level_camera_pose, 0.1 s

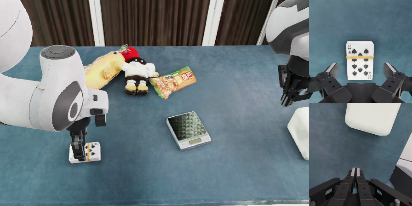R 364 535 535, 0 100 0, 33 0 -95, 1. L -189 687 488, 0 100 0, 14 0 -99, 85. Camera 735, 2 72 69, 100 -2 0
R591634384500600500533500405001 L453672372500600500514500401085

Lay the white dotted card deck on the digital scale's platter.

R599633385500600500533500406000 L453671372500600500514500401085
